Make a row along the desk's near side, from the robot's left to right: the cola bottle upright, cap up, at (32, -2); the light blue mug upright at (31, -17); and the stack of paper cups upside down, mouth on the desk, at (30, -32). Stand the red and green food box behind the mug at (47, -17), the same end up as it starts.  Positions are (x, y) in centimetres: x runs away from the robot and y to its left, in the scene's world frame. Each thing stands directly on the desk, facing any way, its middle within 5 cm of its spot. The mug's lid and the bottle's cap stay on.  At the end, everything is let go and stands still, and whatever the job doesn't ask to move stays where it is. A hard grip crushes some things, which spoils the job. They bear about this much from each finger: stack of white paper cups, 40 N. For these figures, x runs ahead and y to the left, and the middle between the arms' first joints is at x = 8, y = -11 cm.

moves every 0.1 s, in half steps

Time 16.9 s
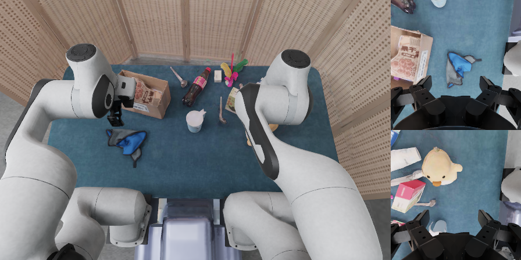C570 R557695334497600497495497400085e555608218 L434695337501600498497498400085e429608221

R510510514500508500500
R520518528501516503500
R532528543501522504500
R536530549501524504500
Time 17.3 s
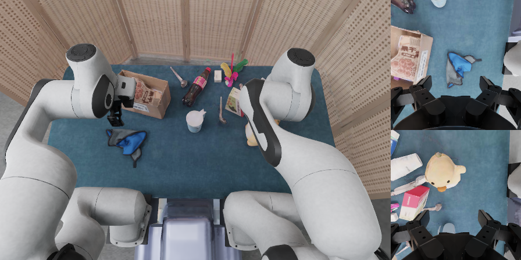C570 R562699340495600498482497402085e554605225 L434695337501600498497498400085e429608221

R535530551501526503500
R533530550501526503500
R532530547501524503500
R534530548501526503500
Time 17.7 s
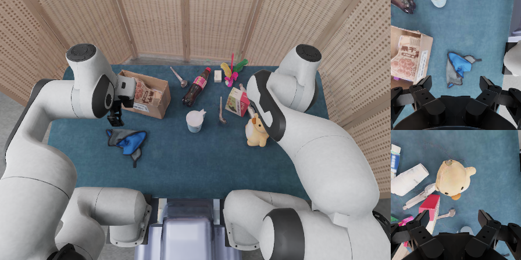C570 R569706350493600500463498407085e555602239 L434695337501600498497498400085e429608221

R534530548501526503500
R533530550503526503500
R533532550503526503500
R532534549503526503500
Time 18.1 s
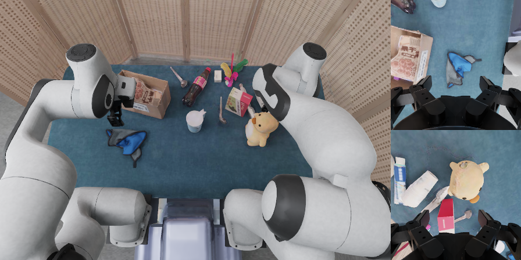C570 R576712360491600504445498416085e557601252 L434695337501600498497498400085e429608221

R532536549501528503500
R530534549503528503500
R530536549503528503500
R528538546503528503500
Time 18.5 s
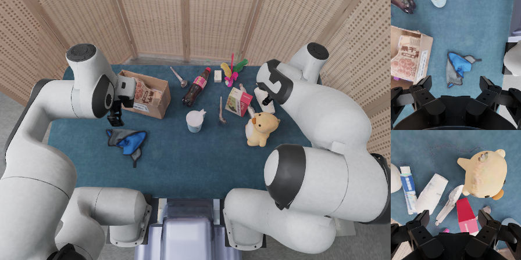C570 R582719369490599507430498429085e559601263 L434695337501600498497498400085e429608221

R526540547504530501500
R523542548504530501500
R522544546506530502500
R523546544505532504500
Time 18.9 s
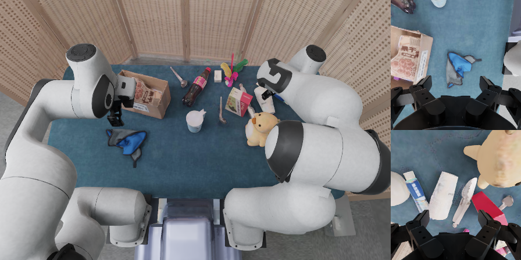C570 R588729379491599513414499449085e562604276 L434695337501600498497498400085e429608221

R514526526504518501500
R507524522502514501500
R505522523504520501500
R506534525504520501500
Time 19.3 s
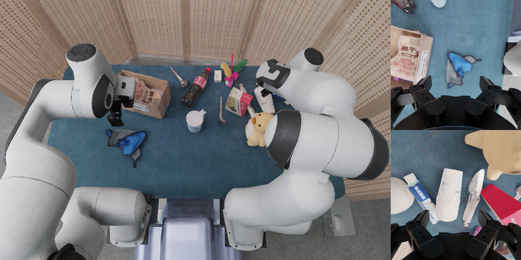C570 R590735384492598516407499462085e563607283 L434695337501600498497498400085e429608221

R504524518502512501500
R502514513502510501500
R500512511502512501500
R500518511503510499500
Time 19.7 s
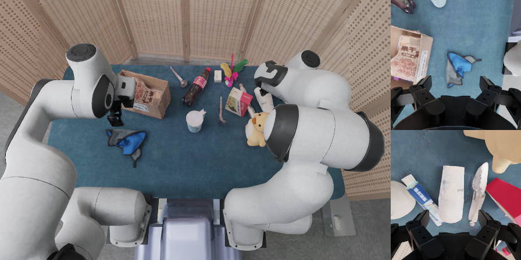C570 R590739386494598518405499470085e563609287 L434695337501600498497498400085e429608221

R500516511503508499500
R500512511502508501500
R501512509502508501500
R501514509502508501500
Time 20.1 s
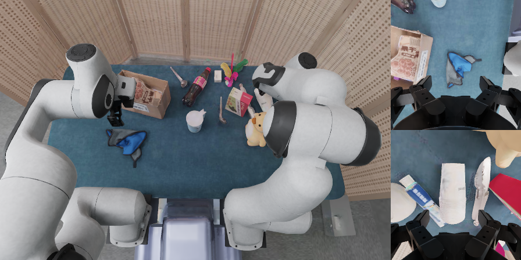C570 R591741388495598520403500476085e563610290 L434695337501600498497498400085e429608221

R500510506
R499504504
hold
hold
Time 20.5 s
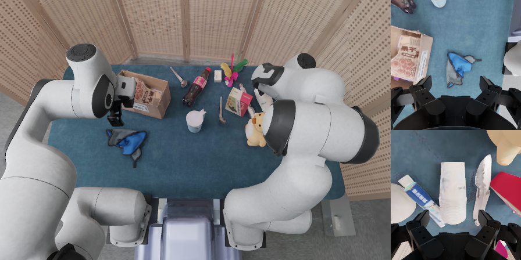C570 R591742388495598520403500477085e564611291 L434695337501600498497498400085e429608221

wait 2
R500518506
R501534509
R501552515
R501552515500498500500
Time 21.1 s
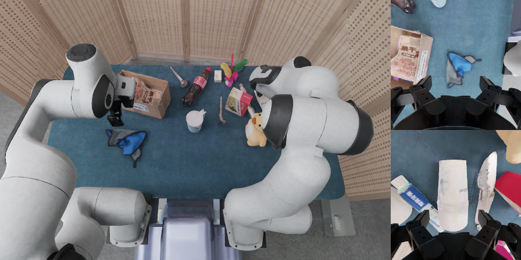C570 R590750390495598520403500477085e564614296 L434695337501600498497498400085e429608221

R500530511
R501524509
R501524509
R499534508
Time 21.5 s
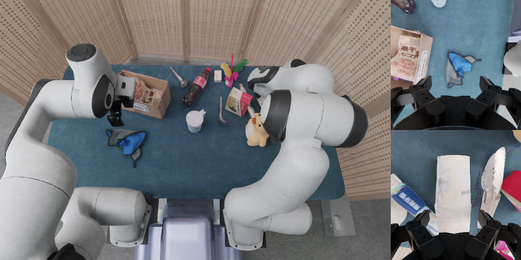C570 R590755392494598520403499476085e565617301 L434695337501600498497498400085e429608221

R502524507
R501514504
R501512504
R501518504
